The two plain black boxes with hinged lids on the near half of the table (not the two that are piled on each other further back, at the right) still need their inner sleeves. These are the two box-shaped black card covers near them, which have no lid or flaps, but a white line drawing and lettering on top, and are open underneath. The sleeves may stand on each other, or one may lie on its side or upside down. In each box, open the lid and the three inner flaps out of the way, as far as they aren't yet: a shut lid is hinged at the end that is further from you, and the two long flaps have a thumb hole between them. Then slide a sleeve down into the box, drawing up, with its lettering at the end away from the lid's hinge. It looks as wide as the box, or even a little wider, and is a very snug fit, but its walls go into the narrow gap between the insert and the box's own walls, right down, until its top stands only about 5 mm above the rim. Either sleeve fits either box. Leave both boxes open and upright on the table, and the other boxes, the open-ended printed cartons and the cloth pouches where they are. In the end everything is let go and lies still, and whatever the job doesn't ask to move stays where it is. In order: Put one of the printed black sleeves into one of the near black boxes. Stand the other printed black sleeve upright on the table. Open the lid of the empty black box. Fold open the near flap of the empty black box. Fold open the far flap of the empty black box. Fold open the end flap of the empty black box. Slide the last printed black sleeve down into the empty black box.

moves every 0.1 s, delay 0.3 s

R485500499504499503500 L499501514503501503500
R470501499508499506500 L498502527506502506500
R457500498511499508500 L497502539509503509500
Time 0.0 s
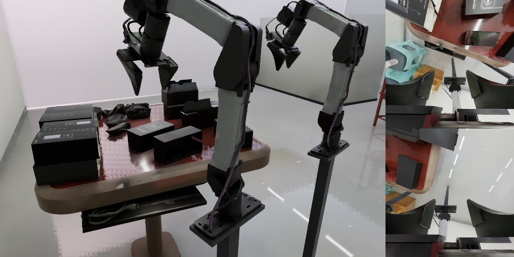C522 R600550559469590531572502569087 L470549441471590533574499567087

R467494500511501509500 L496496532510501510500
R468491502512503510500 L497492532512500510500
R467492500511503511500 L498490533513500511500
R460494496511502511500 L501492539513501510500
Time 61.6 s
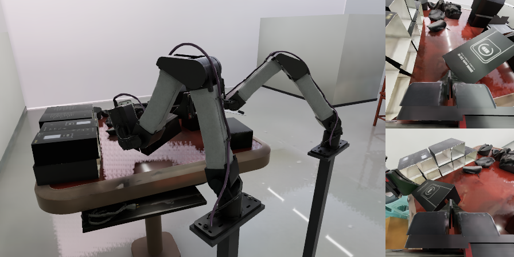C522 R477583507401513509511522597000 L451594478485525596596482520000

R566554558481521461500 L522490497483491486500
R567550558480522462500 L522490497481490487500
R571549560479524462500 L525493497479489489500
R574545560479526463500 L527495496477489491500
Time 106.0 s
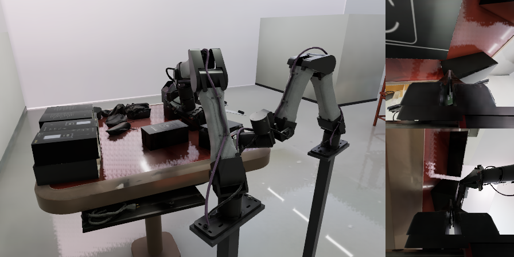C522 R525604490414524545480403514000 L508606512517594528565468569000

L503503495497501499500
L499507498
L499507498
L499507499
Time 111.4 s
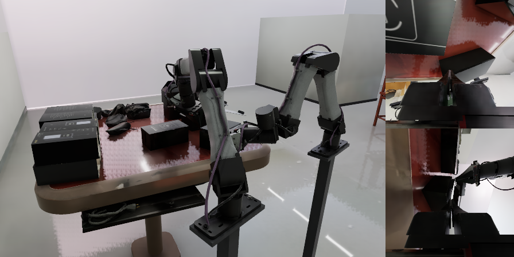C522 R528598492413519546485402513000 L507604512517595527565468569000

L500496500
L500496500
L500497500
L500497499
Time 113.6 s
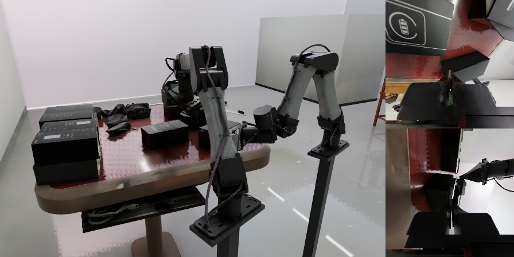C522 R527598494414520548484402512000 L502598512505595532569474567000

R494486508497499501500 L482491487504506528500
R496479509494500503500 L485496492502505521500
R497471509491501506500 L488497500502503514500
R497473506491500507500 L490499506501502509500
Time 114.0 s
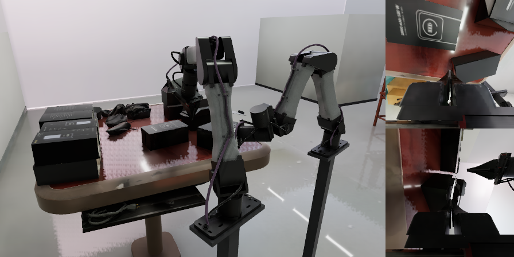C522 R525599497415521548482402512000 L497592505484592536578489562000

R497481502492499506500 L493503504500501506500
R497491499495498503500 L496504502499501505500
R497495498496497502500 L497504502500500504500
R497494498496498502500 L498504501499500503500
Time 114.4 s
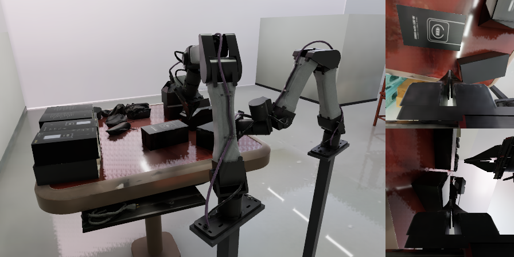C522 R525592500416520550486402516000 L495591505477589538580495560000

R497493498496498503500 L499504501
R498493499496498503500 L499502501
R498492500497499503500 L500502501
R499495500 L501502501
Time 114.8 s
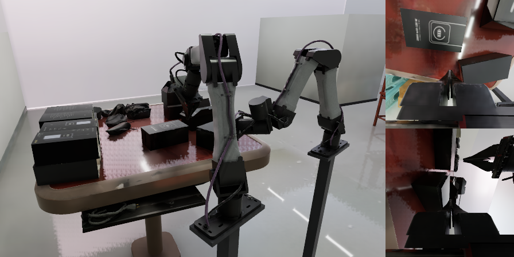C522 R525593499415521549485403517000 L494591505474589538580498560000

L501502501
L501502501
L500502501
L500502501
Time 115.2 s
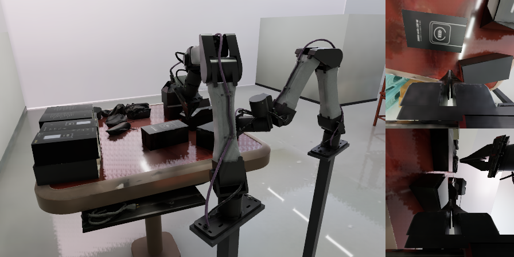C522 R525591499414520548488403520000 L494591505473588538580499560000

L500502501
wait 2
R508501496501500499540 L510507508498500487500
R516500493502501498540 L521512516497500475500
R515504490503501499528 L527513522496499466500
R514507488504502500500 L531513519496498462500
R506509491505502501500 L531510516495497461500
R499508493507503502500 L533507515495497460500
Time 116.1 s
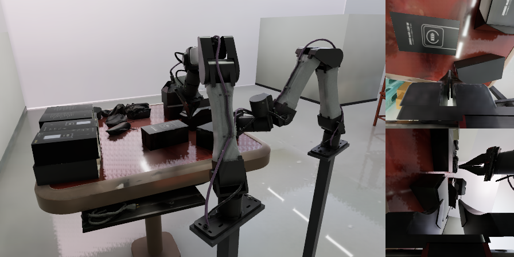C522 R525590497414520547488403519040 L498593513485591539580488558000

R497513497508503500500 L532508514495497461500
R496514497509502499500 L531511512494496462500
R498511499507501499500 L524516503492496469500
R499511500506501499500 L518518497491497476500
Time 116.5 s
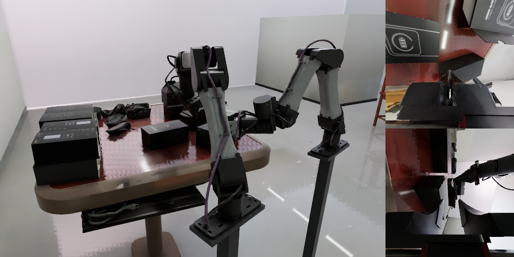C522 R525592495414517548489402517040 L505596523514591540571463560000

R500509501505501499500 L513518492491498482500
R500508501504502499500 L510516493492498485500
R501507500504502499500 L508513492493498488500
R501506500503501499500 L508510490495498491500
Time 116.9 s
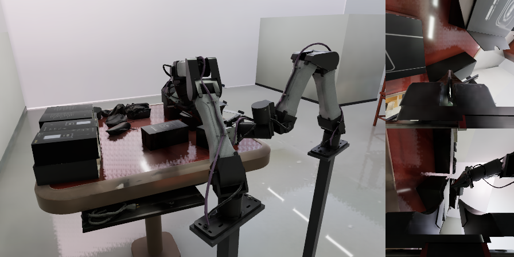C522 R524594494414516548489401513040 L510604526532588536561452563000

R501507500503502499500 L506505490496498492500
R502507500503502499500 L505503489496498493500
R502506500503501499500 L504496493498498494500
R502503501 L504495494499498494500
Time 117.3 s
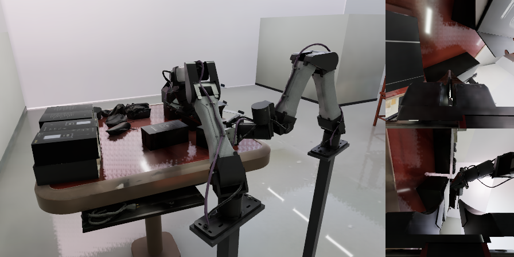C522 R524594494414516548489401512040 L512609525536588532558452565000

R501500500 L503495494499498494500
L503495494499499494500
R501502499 L502492496499499495500
R501503499 L501492497500499497500
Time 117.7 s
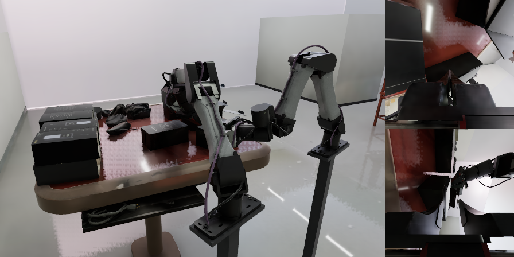C522 R524595495414515550489401510040 L512610524537587531557452566000

R501503499 L501493497
R501503499 L501494498
R501502500 L501495498
R501502500 L500495498
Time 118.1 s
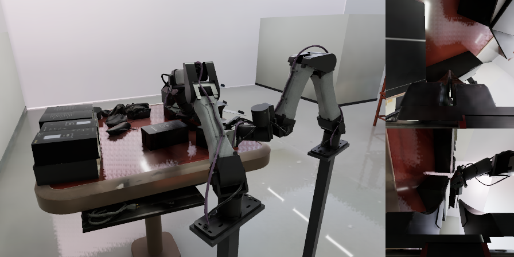C522 R524595495414514550489401510040 L513609524540586532555450567000

L500495498
L500496498
R501502500 L500497498
L500500498
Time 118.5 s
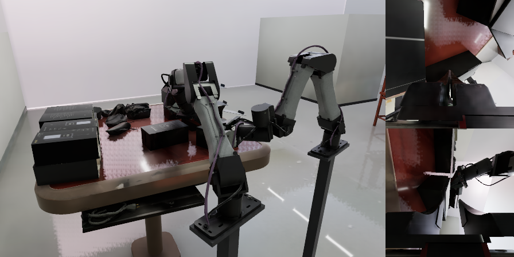C522 R524595495414514550489401510040 L513609524540586532555449567000

L500502498
L500502498
L500502498
L500502499
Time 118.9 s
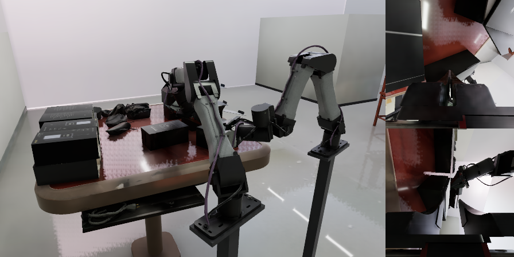C522 R524595495414514550489401510040 L513607524540586533555449566000

hold
hold
hold
hold
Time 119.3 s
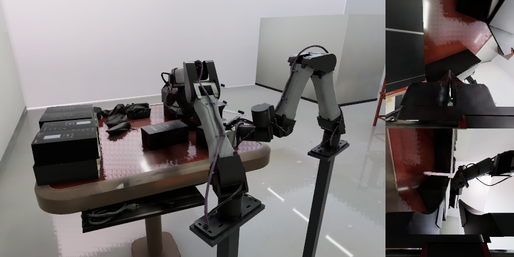C522 R524595495414514550489401510040 L513608524540586532555449567000

hold
R499498501
R497495502 L500500500
R497495502 L501500500
R497496503 L501500499
R496497502 L501500498
R496496502 L501500499
R496496501 L501498501
R496496501 L500498502
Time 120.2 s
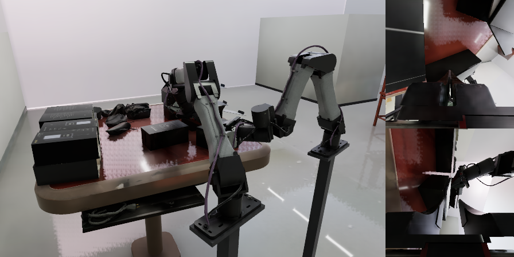C522 R525595495415515550488401509040 L513608523540586531554450567000

R496496501 L500498502
R496496501 L500498502
R496496501 L500498502
R497496501
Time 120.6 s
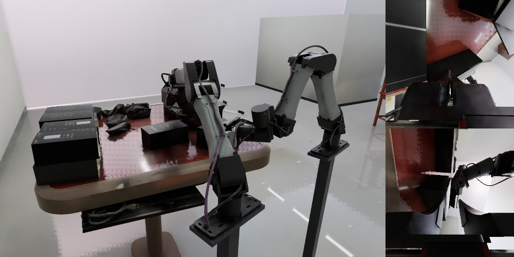C522 R525595495415515550488401509040 L513608523540586531554450568000

R497496501
R498496500
R498496500
R498495499
